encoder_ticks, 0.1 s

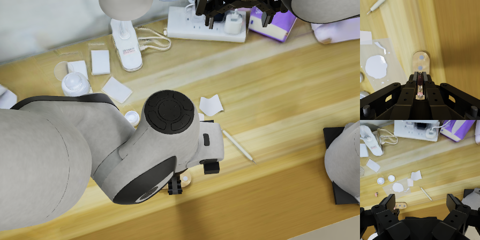R joints -11 -43 -19 -152 -13 111 24, 268 -187 313, 0 2 -100, -36 -93 -2, 85. L joints 2 4 -6 -154 1 158 -9, 133 -5 73, 0 0 -100, -95 32 0, 7. Camera -92 78 999, 32 -14 -94, -40 -92 0
1919,1553,1829,313,1902,3310,2319,85,2070,2088,1980,292,2062,3842,1950,7

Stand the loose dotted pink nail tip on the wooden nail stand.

1919,1553,1829,313,1902,3310,2319,85,2071,2093,1980,292,2063,3851,1950,0
